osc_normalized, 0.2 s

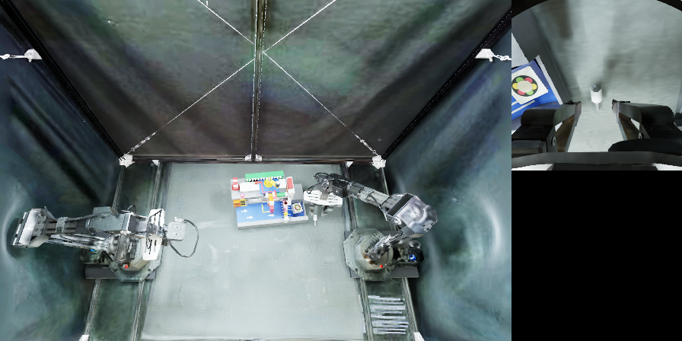R 163 -269 47, -25 3 -97, -13 -99 1, 34. L 3 283 253, 0 -30 -95, 100 -1 0, 0. Camera -204 28 1219, 43 -3 -90, -1 -100 3

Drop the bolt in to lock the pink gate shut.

[-0.010, -0.002, -0.035, 0.000, 0.000, 0.000, -0.15, 0.000, 0.000, 0.000, 0.000, 0.000, 0.000, 1.00]
